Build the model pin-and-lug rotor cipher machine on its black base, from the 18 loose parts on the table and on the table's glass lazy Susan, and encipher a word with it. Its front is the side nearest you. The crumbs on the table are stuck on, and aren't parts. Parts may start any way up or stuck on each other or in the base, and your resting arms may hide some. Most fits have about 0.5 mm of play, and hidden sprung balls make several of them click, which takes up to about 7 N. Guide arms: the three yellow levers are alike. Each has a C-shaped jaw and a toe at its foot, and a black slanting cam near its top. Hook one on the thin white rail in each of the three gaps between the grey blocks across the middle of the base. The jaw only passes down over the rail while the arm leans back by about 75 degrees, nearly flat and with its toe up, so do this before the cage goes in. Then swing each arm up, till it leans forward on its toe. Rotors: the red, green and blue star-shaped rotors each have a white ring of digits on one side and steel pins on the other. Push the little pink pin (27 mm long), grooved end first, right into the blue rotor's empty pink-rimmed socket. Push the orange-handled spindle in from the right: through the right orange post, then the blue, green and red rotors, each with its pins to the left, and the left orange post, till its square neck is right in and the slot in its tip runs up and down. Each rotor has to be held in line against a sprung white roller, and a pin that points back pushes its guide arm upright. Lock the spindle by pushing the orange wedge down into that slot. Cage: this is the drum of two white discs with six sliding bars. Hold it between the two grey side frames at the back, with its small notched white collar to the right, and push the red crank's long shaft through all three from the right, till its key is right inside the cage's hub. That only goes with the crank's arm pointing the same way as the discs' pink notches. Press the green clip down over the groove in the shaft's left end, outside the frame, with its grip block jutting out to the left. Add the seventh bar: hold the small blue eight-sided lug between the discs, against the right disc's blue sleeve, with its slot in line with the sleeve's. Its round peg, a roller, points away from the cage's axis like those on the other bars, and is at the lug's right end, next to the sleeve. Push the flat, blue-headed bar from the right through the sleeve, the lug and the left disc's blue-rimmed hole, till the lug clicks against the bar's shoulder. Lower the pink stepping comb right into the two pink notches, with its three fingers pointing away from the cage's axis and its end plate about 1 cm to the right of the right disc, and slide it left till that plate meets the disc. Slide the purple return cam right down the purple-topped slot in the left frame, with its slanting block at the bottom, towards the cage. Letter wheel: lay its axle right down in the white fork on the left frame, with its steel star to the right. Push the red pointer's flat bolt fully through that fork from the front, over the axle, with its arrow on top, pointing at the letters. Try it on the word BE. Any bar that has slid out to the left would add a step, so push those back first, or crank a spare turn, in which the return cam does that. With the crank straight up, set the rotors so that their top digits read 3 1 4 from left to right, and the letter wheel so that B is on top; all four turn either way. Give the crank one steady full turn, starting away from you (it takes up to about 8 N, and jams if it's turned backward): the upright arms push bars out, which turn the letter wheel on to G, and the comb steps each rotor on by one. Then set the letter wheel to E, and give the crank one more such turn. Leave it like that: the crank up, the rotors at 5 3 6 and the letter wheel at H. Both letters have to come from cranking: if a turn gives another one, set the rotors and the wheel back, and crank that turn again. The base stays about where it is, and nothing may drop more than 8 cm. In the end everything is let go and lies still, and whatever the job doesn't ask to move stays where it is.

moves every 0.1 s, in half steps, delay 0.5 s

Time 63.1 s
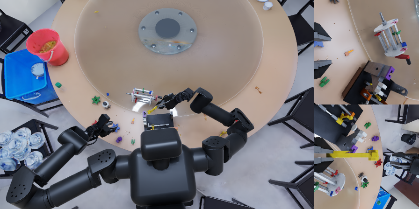C571 R498749335427568490449457575008e609725293 L426764309542582540570499428037e377673220

R533504519541466457492e473454543
R533500525537472461492e477458535
R531496527531476467492e481462527
R525494525525482473492e487468520
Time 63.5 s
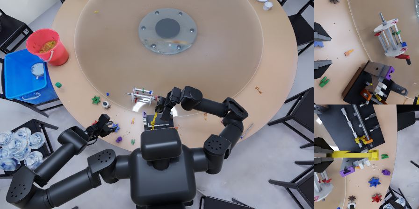C571 R498752328459591492412463530008e602718307 L426764309542582540570499428037e377673220

R519492521519488481492e488476514
R510496512512494490492e494486508
R504498504504498496492e496494504
hold
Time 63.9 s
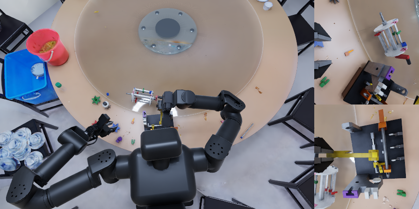C571 R505753332488598513401488500008e597710315 L426764309542582540570499428037e377673220

hold
hold
hold
hold
